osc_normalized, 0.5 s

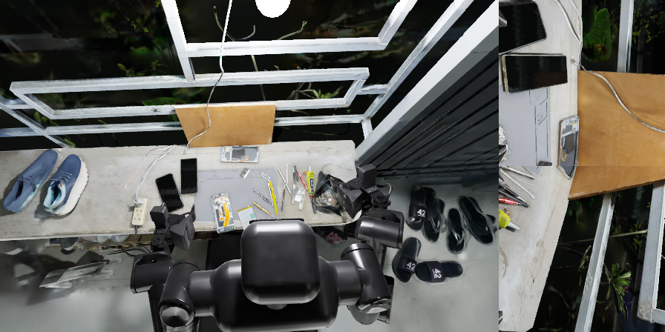R 362 -321 184, 78 25 -57, 30 -95 0, 105. L 293 306 146, 83 -15 -54, -12 -99 9, 105. Camera 68 53 1216, 32 -2 -95, -7 -100 0

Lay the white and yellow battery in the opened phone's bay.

[0.000, 0.000, 0.000, 0.000, 0.000, 0.000, -1.00, 0.175, -0.373, -0.207, -0.217, 0.079, 0.231, -1.00]
